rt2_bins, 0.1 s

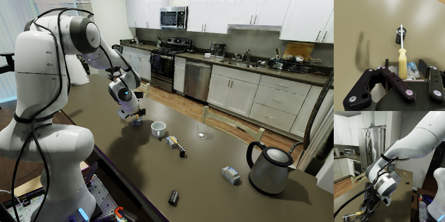R 515 311 60, 47 47 -74, 71 -71 0, 66. Camera -17 -497 628, 62 61 -49, 71 -71 2

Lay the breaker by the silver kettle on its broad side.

0 125 116 141 128 128 125 0
